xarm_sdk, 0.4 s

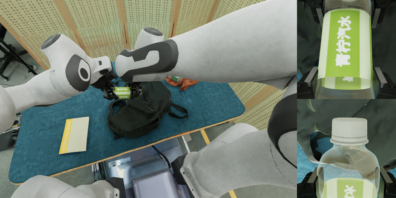R 400 -8 228, -1 34 -94, -100 -3 0, 48. L 399 68 257, 1 -35 -94, -100 -3 0, 48. Camera 0 8 808, 50 -14 -86, -27 -96 0
right.set_servo_cartesian([400.2, -7.6, 228.0, 179.9, 20.2, -88.5])
right.set_gripper_position(484)
left.set_servo_cartesian([399.5, 67.7, 257.3, -179.9, -20.3, -88.5])
left.set_gripper_position(476)

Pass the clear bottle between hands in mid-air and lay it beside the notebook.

right.set_servo_cartesian([400.9, -9.8, 235.0, 179.8, 19.8, -88.7])
right.set_gripper_position(850)
left.set_servo_cartesian([399.2, 68.4, 256.5, -179.9, -20.3, -88.5])
left.set_gripper_position(79)
